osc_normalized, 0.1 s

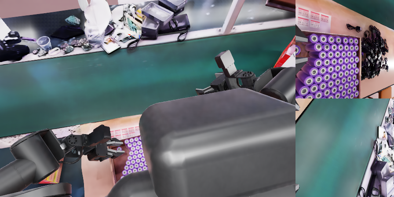R 433 -227 153, 61 36 -71, 51 -86 -1, 107. L 255 145 76, 4 -71 -71, -100 -5 0, 27. Camera 16 78 852, 48 -9 -87, -18 -98 0

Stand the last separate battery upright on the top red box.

[0.000, 0.000, 0.000, 0.000, 0.000, 0.000, -1.00, -0.001, 0.003, 0.002, 0.000, 0.000, 0.000, 0.62]
